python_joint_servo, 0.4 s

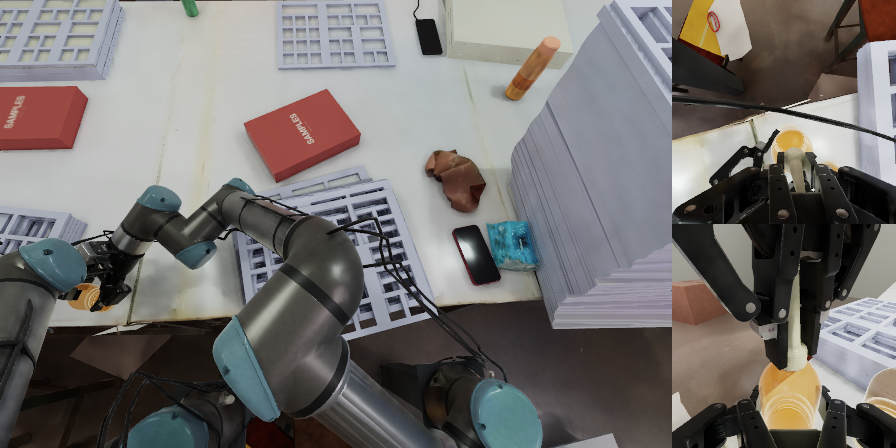R joints 137 -31 68 -139 -28 -256, 281 559 58, -57 68 -47, 77 64 1, 60. L joints 115 -99 129 -120 -90 41, 281 559 125, 0 0 -100, 27 96 0, 26. Camera 133 19 804, 37 -6 -93, -7 -100 4
right.servo_j([2.388, -0.543, 1.178, -2.428, -0.496, -4.461])
right.gripper.move(0.060)
left.servo_j([2.006, -1.720, 2.251, -2.100, -1.575, 0.717])
left.gripper.move(0.026)

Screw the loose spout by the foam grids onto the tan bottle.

right.servo_j([2.387, -0.543, 1.181, -2.424, -0.498, -4.462])
right.gripper.move(0.020)
left.servo_j([2.002, -1.718, 2.256, -2.106, -1.568, 1.569])
left.gripper.move(0.000)
